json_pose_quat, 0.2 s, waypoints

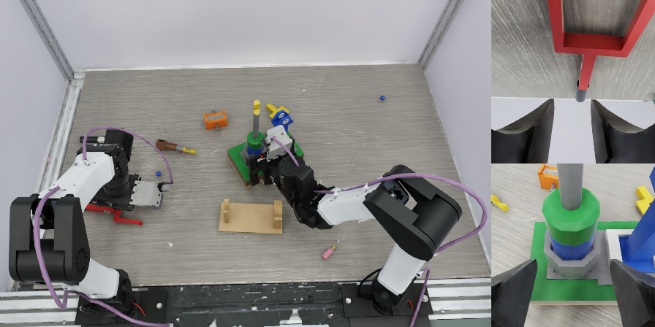R 346 -31 99, 88 42 -23, 44 -90 0, 73. L 261 371 62, 10 24 -97, -99 14 -6, 36. Camera -182 16 959, 51 -1 -86, -3 -100 -1
{"right": {"position": [0.346, -0.031, 0.099], "rotation": [0.137, -0.765, -0.176, -0.604], "gripper": 0.073}, "left": {"position": [0.261, 0.371, 0.062], "rotation": [0.116, -0.652, 0.747, 0.060], "gripper": 0.036}}

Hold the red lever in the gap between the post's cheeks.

{"right": {"gripper": 0.074}, "left": {"position": [0.247, 0.377, 0.050], "rotation": [0.099, -0.646, 0.752, 0.085], "gripper": 0.035}}
